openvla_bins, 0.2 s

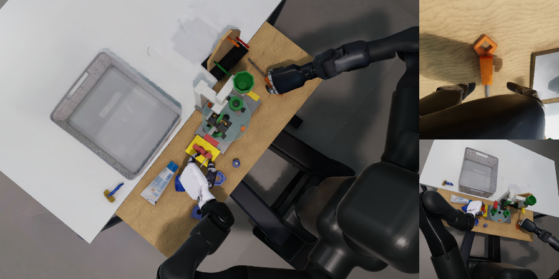R 216 -196 1337, -25 -10 96, -74 66 -12, 42, tips -31 90 162, -35 150 177, -32 94 110, -52 98 108, -68 101 103. L -14 61 1230, 41 -50 76, -82 -57 6, 32, tips -6 111 159, -5 166 167, 9 105 109, 27 109 111, 48 115 108. Camera 1351, 0 -10 -99

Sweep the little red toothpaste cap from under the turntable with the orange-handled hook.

129 129 131 136 131 124 167 128 128 128 128 128 128 128 128 128 128 128 128 128 128 128 128 128 128 128 128 128 155 128 128 128 128 128 128 128 128 128 128 128 128 128 128 128
